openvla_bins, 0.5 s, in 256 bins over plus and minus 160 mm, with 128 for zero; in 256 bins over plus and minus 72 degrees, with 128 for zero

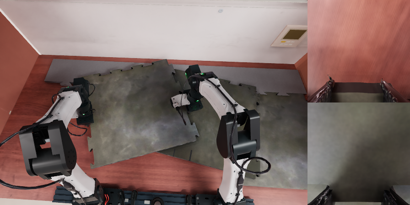R 169 22 849, -8 43 90, -25 -88 40, 44. L -322 82 818, -24 46 86, -25 -88 40, 44. Camera 832, -1 -45 -89

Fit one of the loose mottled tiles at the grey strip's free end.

89 144 116 128 131 133 0 88 125 125 128 131 133 0
